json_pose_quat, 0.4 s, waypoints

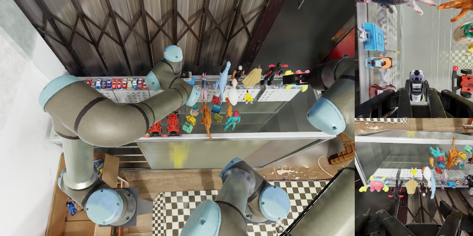R 379 -368 436, 48 0 -88, -1 100 -1, 87. L 565 54 56, 0 0 -100, -100 0 0, 28. Camera -13 55 1033, 40 -2 -92, -2 -100 1
{"right": {"position": [0.379, -0.368, 0.436], "rotation": [0.249, -0.006, 0.969, -0.002], "gripper": 0.087}, "left": {"position": [0.565, 0.054, 0.056], "rotation": [0.001, 0.708, -0.706, 0.001], "gripper": 0.028}}

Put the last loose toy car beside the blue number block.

{"left": {"position": [0.569, 0.054, 0.056], "rotation": [0.001, 0.687, -0.727, 0.002], "gripper": 0.026}}
